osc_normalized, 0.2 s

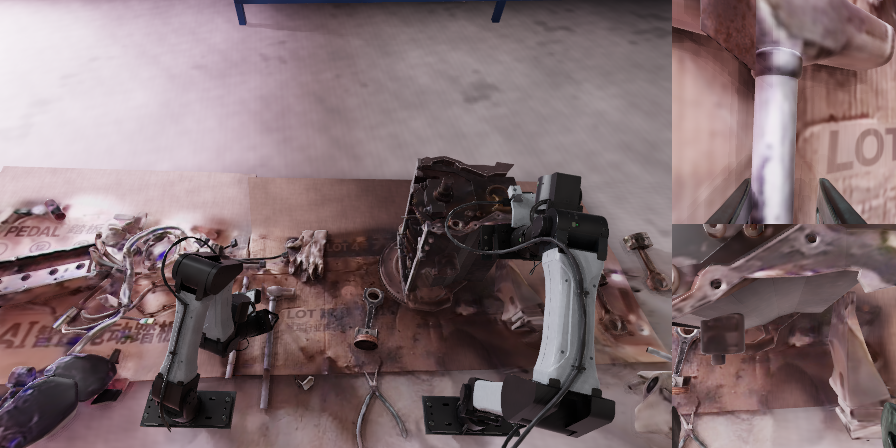R 280 -373 467, 45 1 -89, 1 -100 0, 98. L 275 192 34, 51 -43 -75, 4 -85 52, 31. Camera -131 -46 1134, 57 3 -82, 3 -100 -2

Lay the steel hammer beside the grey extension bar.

[0.000, 0.000, 0.000, 0.000, 0.000, 0.000, -1.00, -0.076, 0.018, 0.112, 0.028, 0.032, -0.014, 0.37]
